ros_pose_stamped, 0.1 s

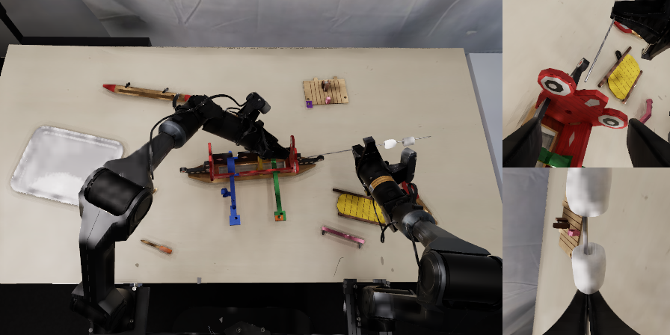R 355 -279 109, 84 15 -52, -48 -23 -84, 2. L 353 -79 131, -10 -81 -58, -74 -33 59, 58. Camera 7 2 933, 34 -2 -94, 0 -100 2
right_pose: {position: {x: 0.3554, y: -0.2789, z: 0.1085}, orientation: {x: -0.708, y: 0.510, z: -0.339, w: 0.352}}
right_gripper: {position: 0.0015}
left_pose: {position: {x: 0.3532, y: -0.0786, z: 0.1311}, orientation: {x: 0.802, y: -0.382, z: 0.143, w: 0.437}}
left_gripper: {position: 0.0577}

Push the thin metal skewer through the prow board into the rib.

right_pose: {position: {x: 0.3554, y: -0.2716, z: 0.1074}, orientation: {x: -0.706, y: 0.510, z: -0.339, w: 0.356}}
right_gripper: {position: 0.0000}
left_gripper: {position: 0.0585}
